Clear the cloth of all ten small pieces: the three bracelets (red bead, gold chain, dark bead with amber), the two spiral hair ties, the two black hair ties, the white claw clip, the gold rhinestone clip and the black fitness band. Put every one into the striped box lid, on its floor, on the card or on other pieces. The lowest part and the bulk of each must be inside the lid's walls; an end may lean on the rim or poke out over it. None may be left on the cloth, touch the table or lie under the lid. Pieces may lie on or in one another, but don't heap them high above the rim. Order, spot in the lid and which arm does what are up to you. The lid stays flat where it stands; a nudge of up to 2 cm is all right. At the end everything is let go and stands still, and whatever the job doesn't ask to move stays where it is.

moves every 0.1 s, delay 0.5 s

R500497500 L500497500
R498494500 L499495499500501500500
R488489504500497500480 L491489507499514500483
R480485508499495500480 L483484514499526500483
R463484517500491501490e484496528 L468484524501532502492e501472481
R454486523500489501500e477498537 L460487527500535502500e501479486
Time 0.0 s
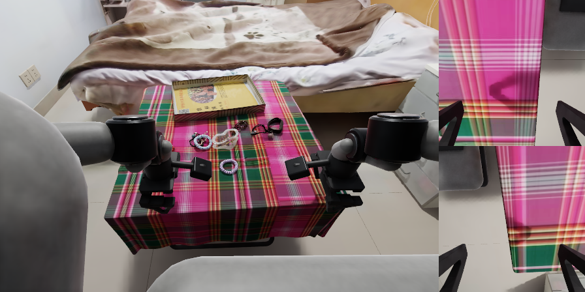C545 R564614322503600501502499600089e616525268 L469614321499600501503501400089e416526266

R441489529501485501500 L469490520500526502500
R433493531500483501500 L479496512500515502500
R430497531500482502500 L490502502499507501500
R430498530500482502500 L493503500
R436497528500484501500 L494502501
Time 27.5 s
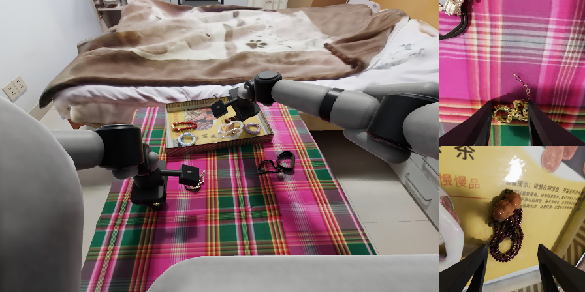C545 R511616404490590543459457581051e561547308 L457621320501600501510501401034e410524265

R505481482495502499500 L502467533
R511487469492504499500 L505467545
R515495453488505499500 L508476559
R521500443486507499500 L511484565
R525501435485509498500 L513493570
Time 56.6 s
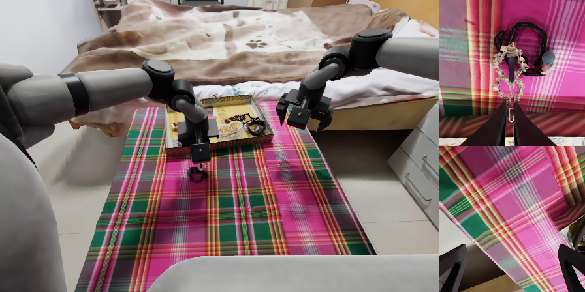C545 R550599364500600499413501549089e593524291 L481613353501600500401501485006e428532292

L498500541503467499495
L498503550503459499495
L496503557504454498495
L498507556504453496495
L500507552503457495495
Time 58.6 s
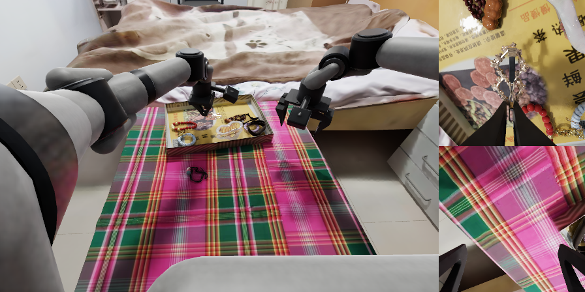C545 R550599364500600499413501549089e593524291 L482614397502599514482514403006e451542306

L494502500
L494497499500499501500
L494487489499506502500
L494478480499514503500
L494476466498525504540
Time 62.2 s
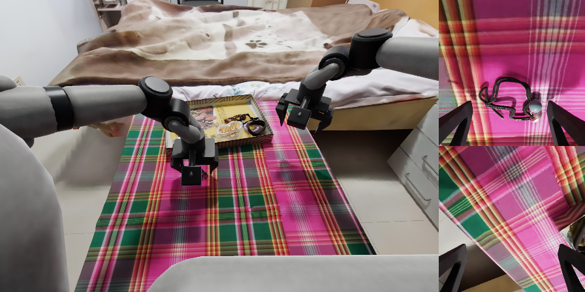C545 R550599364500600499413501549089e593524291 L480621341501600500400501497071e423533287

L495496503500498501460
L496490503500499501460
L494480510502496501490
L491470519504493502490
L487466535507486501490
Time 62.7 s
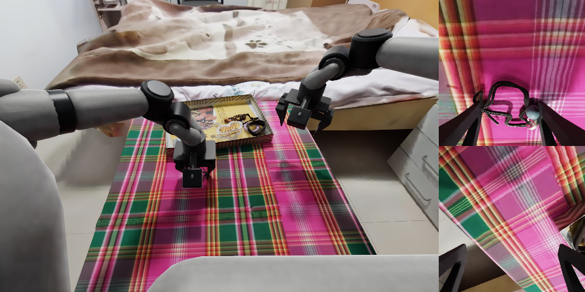C545 R550599364500600499413501549089e593524291 L480621342501600500400501498053e423533288

L486465550509480500490
L478475563511474500490
L478484568512472499490
L482493569512472497490
L483499568512472495490
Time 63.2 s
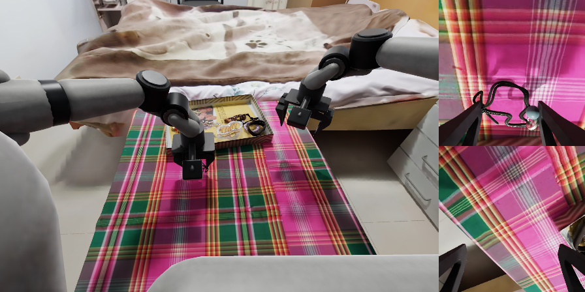C545 R550599364500600499413501549089e593524291 L479612347502600503401502489053e424531288

L485503559510475494490
L488502552509478494490
L493501537506485496490
L496501525504490497490
L499500512502496498490
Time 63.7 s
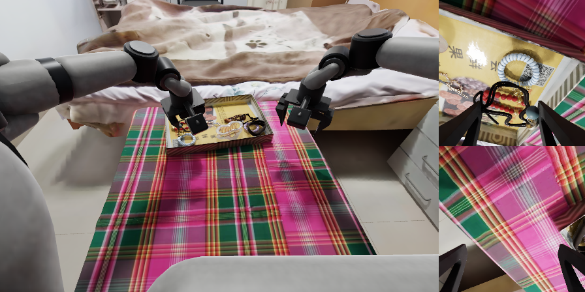C545 R550599364500600499413501549089e593524291 L468604381499597525419513444053e428531292

L498499505
L497499501
L497499502
L497499501
L497499501
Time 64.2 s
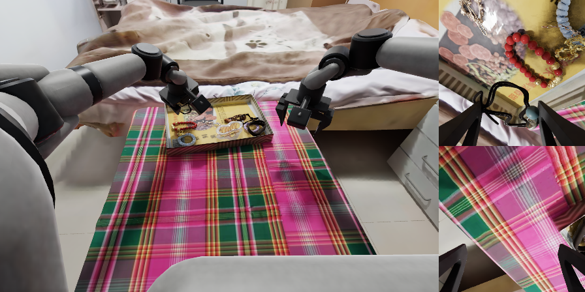C545 R550599364500600499413501549089e593524291 L465605398499594534435525428053e435537298

L497499501
L498499501
L498500501
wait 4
L500507500
L499515500
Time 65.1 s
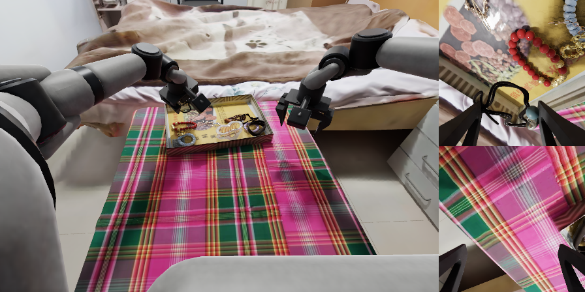C545 R550599364500600499413501549089e593524291 L464605398498594534436525428053e435538299

L501522499
L503523499
L504515499
L503509499
L503502500500500500514
L503500500500500500513
L503500500500501500512
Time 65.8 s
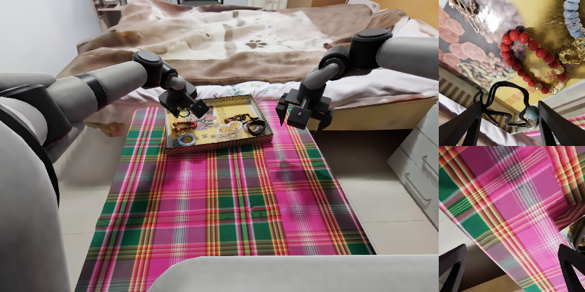C545 R550599364500600499413501549089e593524291 L463611399498594534436525427053e436540299

L503500500
L501494496
L499489492499501500500
L493479478496504501500
L491468467495507502500
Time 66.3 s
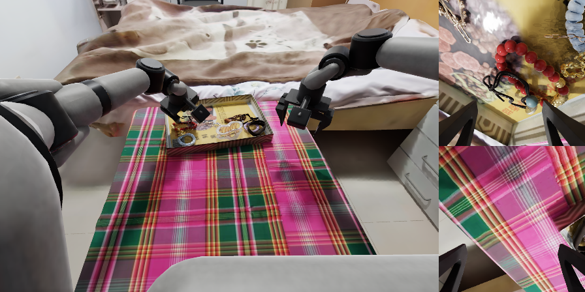C545 R550599364500600499413501549089e593524291 L464613399498594534436525427064e436541299

L484465454493510503526
L477468444491511503526
L472480435489512503514
L471487431489512503500
L473494431489512502500
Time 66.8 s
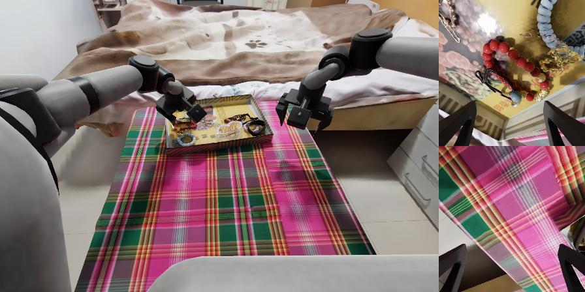C545 R550599364500600499413501549089e593524291 L461608391499596530434522428064e430537294

L475496434489512501500
L480496445491510500500
L485497454493508500500
L494497469496506500500
L500497480497505499500
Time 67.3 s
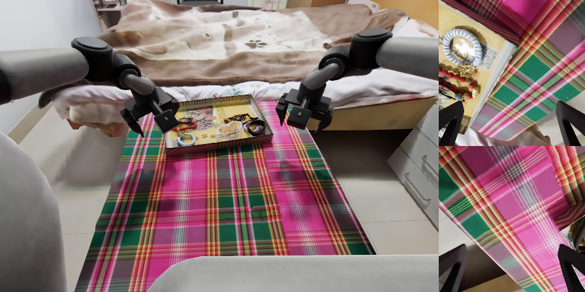C545 R550599364500600499413501549089e593524291 L448600360500599512420507440089e417523277

L505497490499504499500
L507498494
L508499496
L508499497
L508499497
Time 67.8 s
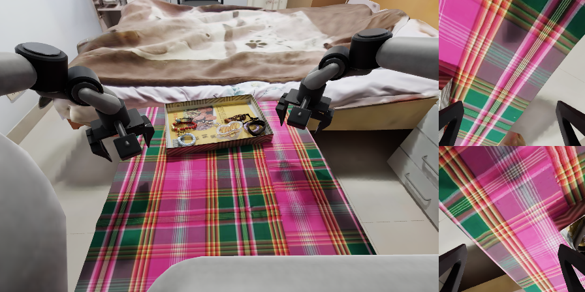C545 R549599364500600499413501549089e593524291 L438599341499600501414500449089e412516266

L505499498
L503499498
L502499499
hold
hold
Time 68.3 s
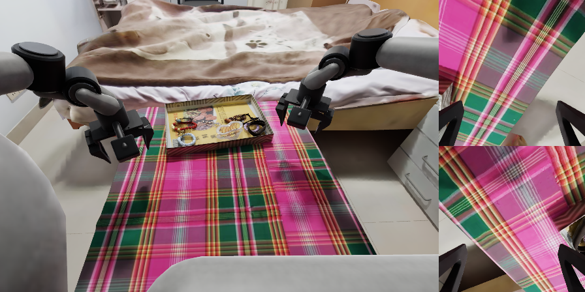C545 R550599364500600499413501549089e593524291 L439599340500600501413500450089e412516265

hold
hold
hold
hold
hold
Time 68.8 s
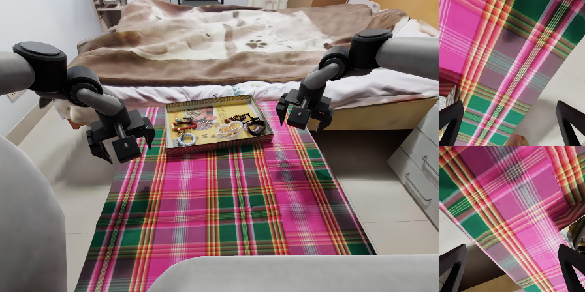C545 R550599364500600499413501549089e593524291 L440599340500600501413500451089e412516265

hold
hold
hold
hold
hold
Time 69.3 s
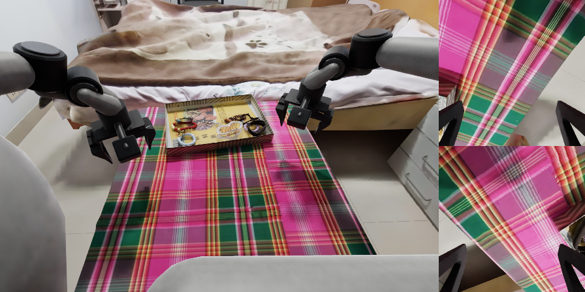C545 R550599364500600499413501549089e593524291 L440599340500600501413500451089e412516265

hold
hold
hold
hold
hold
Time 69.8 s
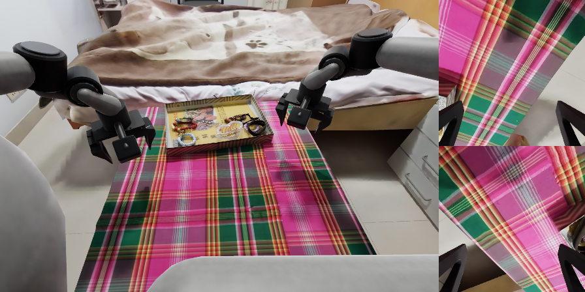C545 R550599364500600499413501549089e593524291 L440599340500600501413500451089e412516265

done
